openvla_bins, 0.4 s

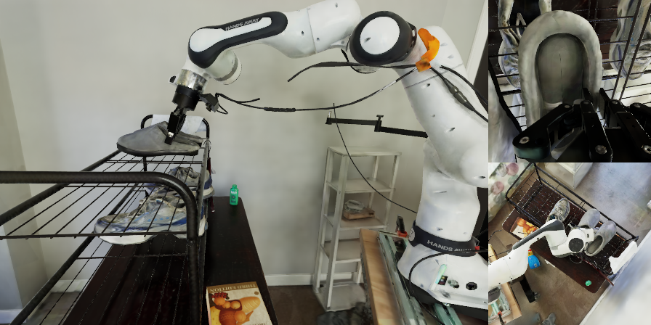R -235 -70 747, -37 93 3, 11 8 -99, 14. Camera 510, 5 -96 -27

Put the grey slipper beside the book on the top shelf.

128 127 127 128 128 129 142
